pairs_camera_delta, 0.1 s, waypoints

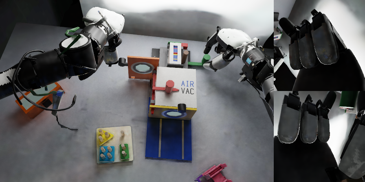R 239 -112 798, -86 14 50, -10 91 -41, 37, tips 46 103 69, 49 40 74, 28 75 5, 41 72 -10, 52 72 -28. L -69 -112 677, 48 40 78, 9 -91 41, 34, tips 35 -101 74, 37 -40 76, 22 -73 10, 36 -72 -4, 50 -71 -18. Camera 731, 0 -41 -91

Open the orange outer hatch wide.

R: position x=+37 y=-21 z=-64 rotation rx=+0.5 ry=-0.8 rz=-0.3 grip=+8 index index_x=+0 index_y=-1 index_z=+0 | L: position x=-6 y=-3 z=-6 rotation rx=+0.2 ry=+0.1 rz=-0.3 grip=+5 thumb thumb_x=+0 thumb_y=+1 thumb_z=+0 index index_x=+0 index_y=-1 index_z=+0
